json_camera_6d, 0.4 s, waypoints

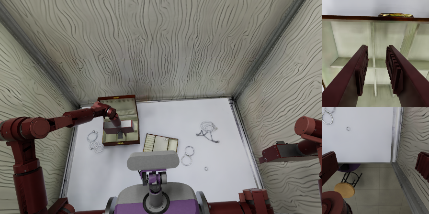R 459 215 713, 0 47 88, 100 -4 3, 92. L -238 175 1112, 1 49 87, -100 7 -3, 20. Camera 1142, -1 -49 -87
{"right": {"position": [0.459, 0.215, 0.713], "rotation": [-0.051, -0.880, 0.471, 0.999, -0.044, 0.026], "gripper": 0.092}, "left": {"position": [-0.238, 0.175, 1.112], "rotation": [0.081, 0.868, -0.491, -0.997, 0.074, -0.033], "gripper": 0.020}}

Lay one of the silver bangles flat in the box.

{"right": {"position": [0.459, 0.215, 0.713], "rotation": [-0.052, -0.880, 0.473, 0.999, -0.045, 0.026], "gripper": 0.092}, "left": {"position": [-0.388, 0.146, 1.114], "rotation": [-0.306, 0.814, -0.494, -0.952, -0.267, 0.151], "gripper": 0.019}}
